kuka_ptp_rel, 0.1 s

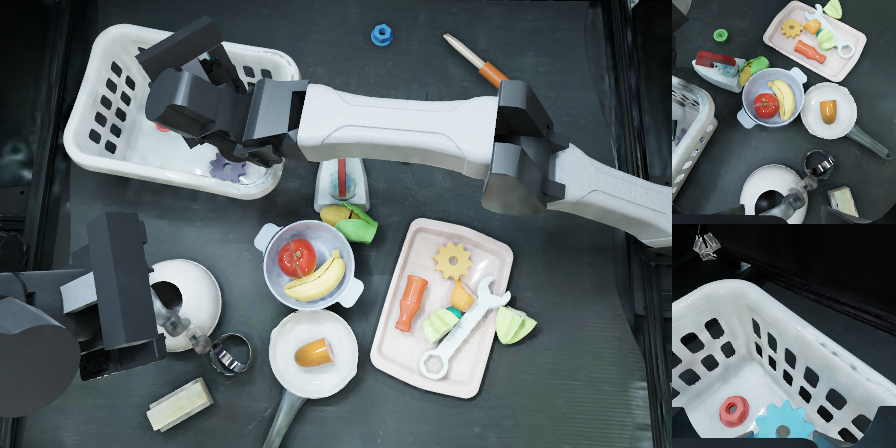R joints -6 158 147 -32 34 30, 201 175 47, 67 49 -56, 57 -82 -5, 49. L joints -30 75 76 -61 -21 -32, -85 183 201, 14 -56 -82, -97 -22 -1, 67. Camera -118 -10 718, 21 0 -98, -2 -100 -1

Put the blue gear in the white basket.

R: GRIP(22.0)
L: GRIP(66.6)
